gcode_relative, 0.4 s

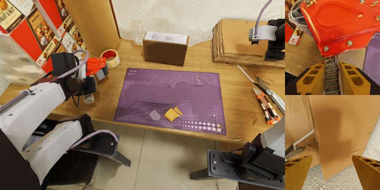R 473 -379 129, 43 -1 -90, 90 -2 43, 94. L 213 335 89, 55 22 -81, 32 -95 -4, 27. Camera -88 -7 581, 49 17 -85, 18 -98 -9

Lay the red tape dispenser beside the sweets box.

T1 G91 G1 X0.0 Y0.0 Z0.0 A0.0 B0.0 C0.0 S94.0
T2 G91 G1 X10.6 Y57.6 Z-28.1 A-0.2 B-0.3 C2.0 S0.0
